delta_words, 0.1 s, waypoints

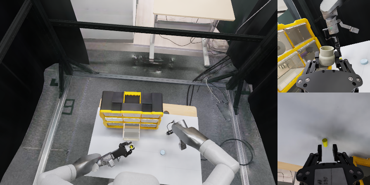R 264 1302 392, -8 99 15, -92 -1 -40, 24. L -24 1173 261, 87 -31 38, 49 43 -76, 33. Camera 1346, 2 87 49, 100 -2 0

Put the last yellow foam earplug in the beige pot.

R right 3 down 1 away 2 tipaway 0 open 1 L right 1 down 1 tipaway 0 close 33
